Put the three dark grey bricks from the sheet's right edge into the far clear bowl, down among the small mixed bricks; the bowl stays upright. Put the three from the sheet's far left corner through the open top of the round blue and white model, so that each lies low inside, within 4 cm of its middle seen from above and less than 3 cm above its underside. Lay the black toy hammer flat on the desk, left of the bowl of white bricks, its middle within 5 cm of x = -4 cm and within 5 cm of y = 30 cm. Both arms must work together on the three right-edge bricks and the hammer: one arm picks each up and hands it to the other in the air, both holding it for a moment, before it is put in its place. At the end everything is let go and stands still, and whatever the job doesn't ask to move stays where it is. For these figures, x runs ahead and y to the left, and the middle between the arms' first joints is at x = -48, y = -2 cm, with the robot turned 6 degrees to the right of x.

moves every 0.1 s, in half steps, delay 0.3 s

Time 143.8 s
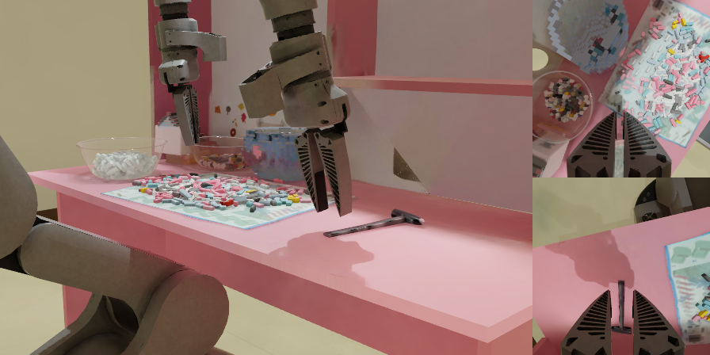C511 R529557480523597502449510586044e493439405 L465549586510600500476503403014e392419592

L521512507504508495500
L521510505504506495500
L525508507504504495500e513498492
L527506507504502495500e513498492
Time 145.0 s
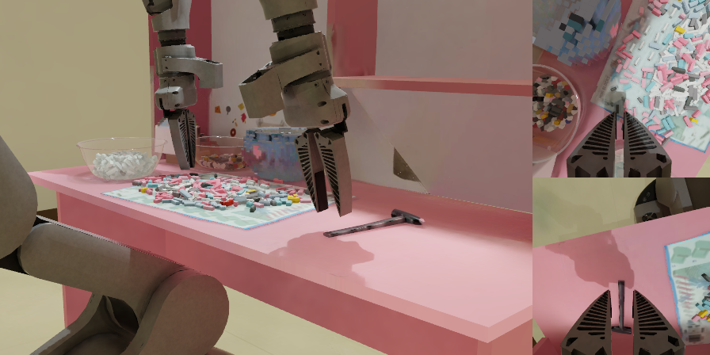C511 R529557480523597502449510586044e493439405 L464561587508600501469503405014e397421590

L532486507503502492500
L529486508503502492500
L515494505
L512496502
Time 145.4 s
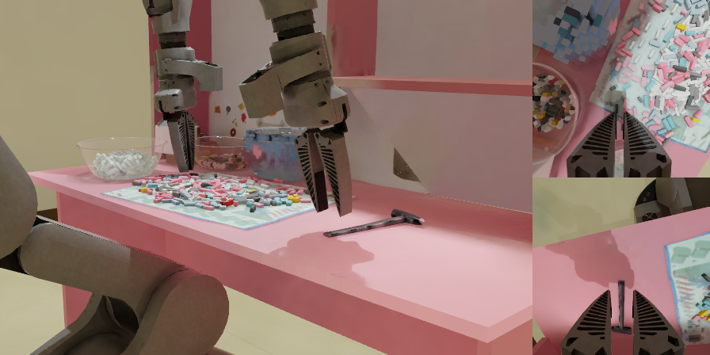C511 R529557480523597502449510586044e493439405 L464561587508600501469504405014e398421589

L506500500
L504500501
hold
hold
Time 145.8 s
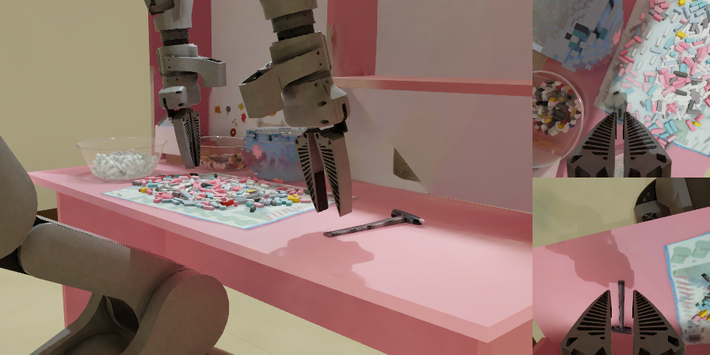C511 R529557480523597502449510586044e493439405 L467560587510599502468505405014e397421589

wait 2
L505510498
L510520497
L507516498
L503514499
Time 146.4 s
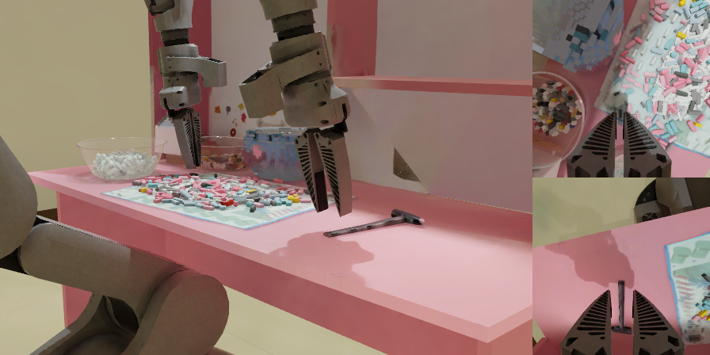C511 R529557480523597502449510586044e493439405 L467560587511599502468505405014e397421589

L502514501
L500512500
L498508499
L497506501500500500495
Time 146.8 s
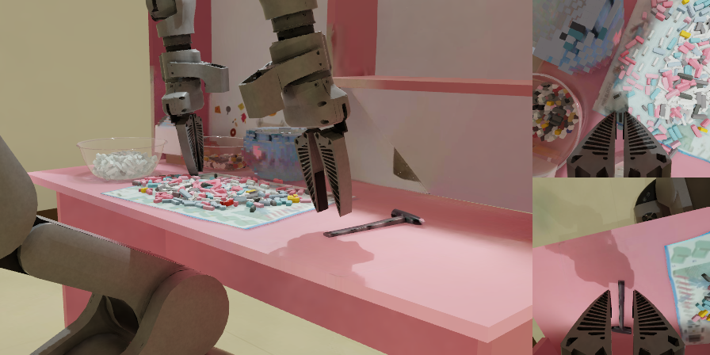C511 R529557480523597502449510586044e493439405 L468563587511599502468505405014e399423589

L497504501502500501495
L497504501501500503495
L496504499
L494502500
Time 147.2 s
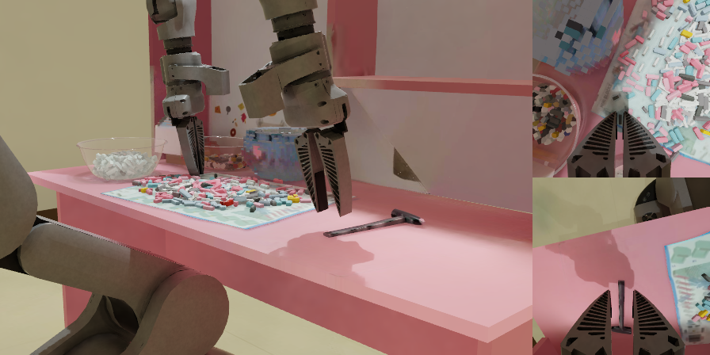C511 R529557480523597502449510586044e493439405 L469564587512599502468506405010e399424589

L493502502
L495502502
L496502501
L497500501500500500496
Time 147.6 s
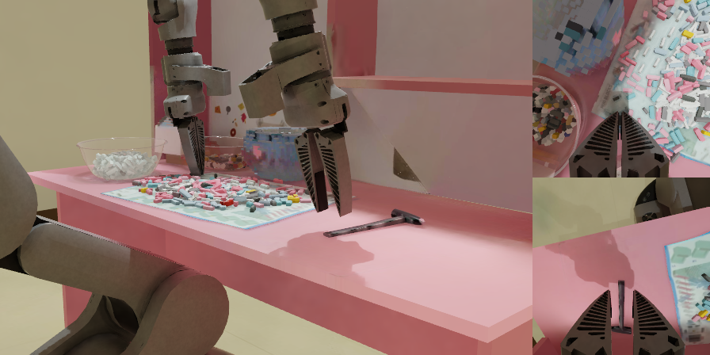C511 R529557480523597502449510586044e493439405 L469564587511599502468505405005e400424588

hold
L498494499
L500488500500500500507
L502482501
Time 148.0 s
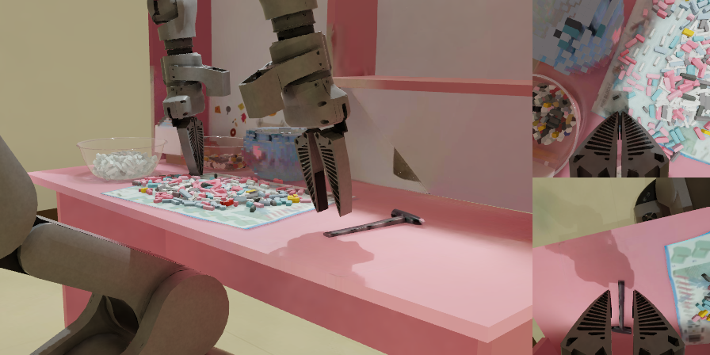C511 R529557480523597502449510586044e493439405 L469565587511599502468505405004e400424588

L504478499
L505484498
L507490498
L507492498
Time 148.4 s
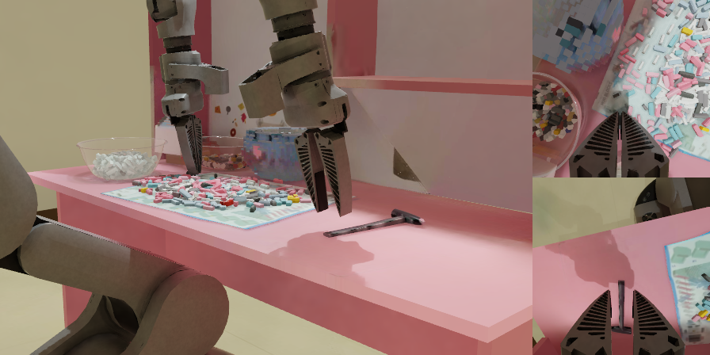C511 R529557480523597502449510586044e493439405 L468563587510599502468506405004e399423588

L507492498
L505494498
L503498499
hold
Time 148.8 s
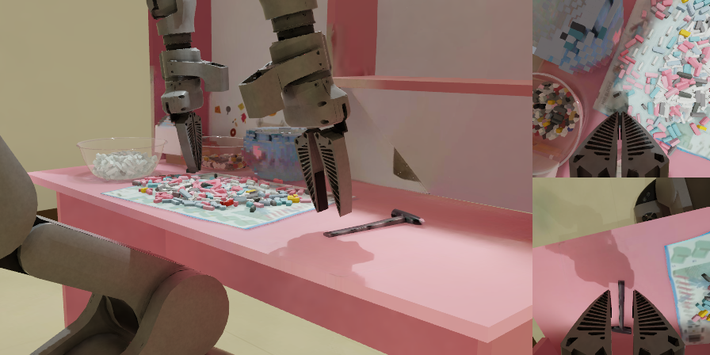C511 R529557480523597502449510586044e493439405 L468562587510599502468506405005e399422588

hold
L502490501
L502480501
L500462500500496500500
L500450500499494497500
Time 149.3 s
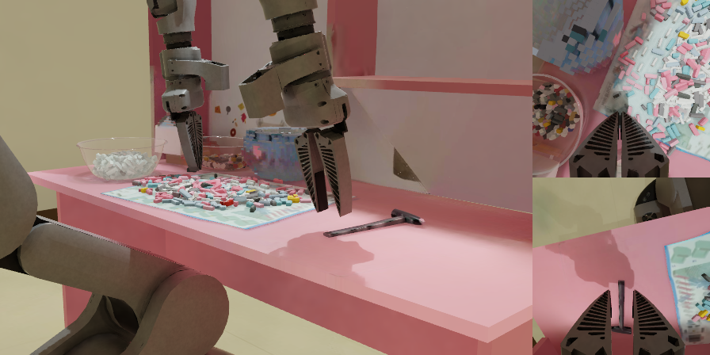C511 R529557480523597502449510586044e493439405 L468561587511599502468505405005e399422588

L505436504499482496500
L505430504498470493500
L506426506497466490500
L506426508497464490500
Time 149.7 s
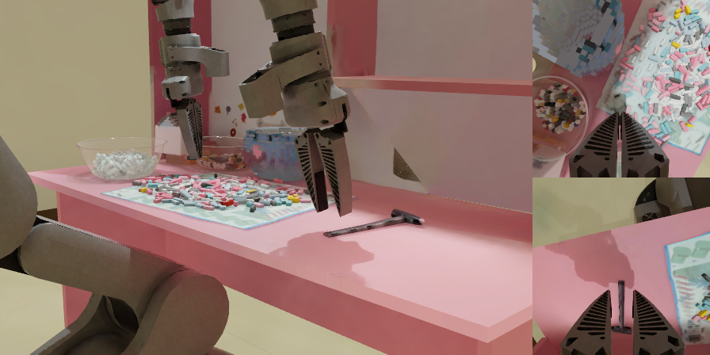C511 R529557480523597502449510586044e493439405 L469553586512599501472505404005e396418589

L526438511497462490500
L546452514498462489500
L564474518499464489500
L574488517499466491500
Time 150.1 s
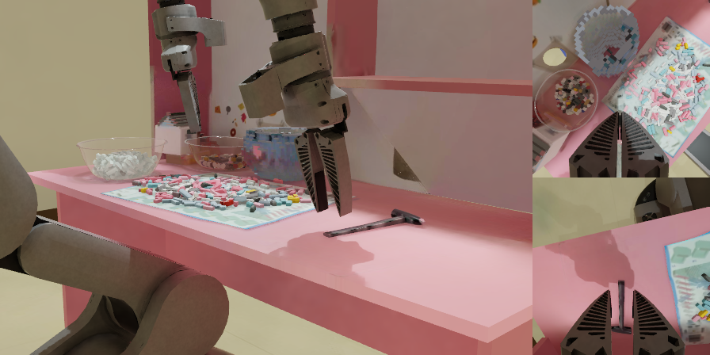C511 R529557480523597502449510586044e493439405 L470540586516599501496502400005e390412590

L553498512500478494500
L550504509498478495500
L563502509496470494500
L549502511498476495500
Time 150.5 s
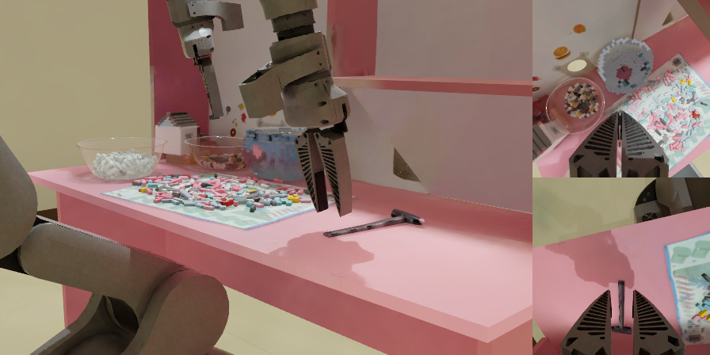C511 R529557480523597502449510586044e493439405 L482534588522597504520500402005e393410587

L550504509499476496500e526522492
L562502511498470493500
L547506504498478495500
L547516504498480495500
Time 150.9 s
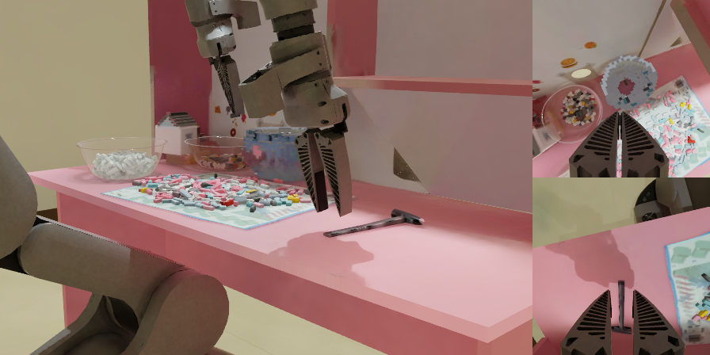C511 R529557480523597502449510586044e493439405 L492533589526596506536496407005e399412584

L561522506498476495500
L556546504499484497500
L540566499
L524562498e530556485
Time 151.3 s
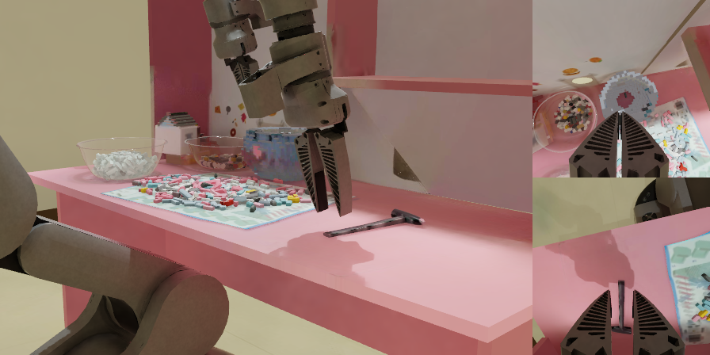C511 R529557480523597502449510586044e493439405 L503533591528595509551493414004e404417582

L515566499e525558488
L512578502
L509572499
L510564497
